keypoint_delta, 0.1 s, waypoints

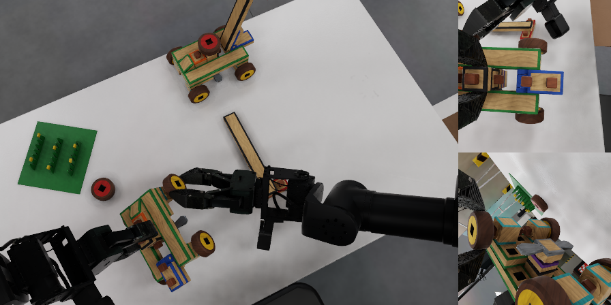R -111 877 216, -99 9 11, -14 -70 -70, 51. L -157 868 112, 48 83 30, -69 56 -45, 31. Camera 1004, 0 95 31, 100 0 0

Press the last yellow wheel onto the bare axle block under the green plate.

R494512499492465464506520523 L501499500521484514477519486
